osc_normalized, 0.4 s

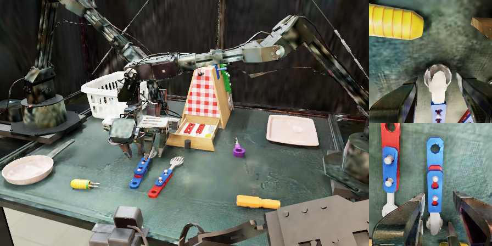R -132 70 57, 0 0 -100, -19 98 0, 35. L -34 85 15, -21 -4 -98, 17 -99 0, 46. Camera -727 -251 432, 87 29 -40, 32 -95 0

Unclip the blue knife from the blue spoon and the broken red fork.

[0.011, 0.003, -0.077, 0.013, -0.006, -0.007, -0.13, 0.000, 0.000, 0.000, -0.001, 0.000, 0.005, -0.20]
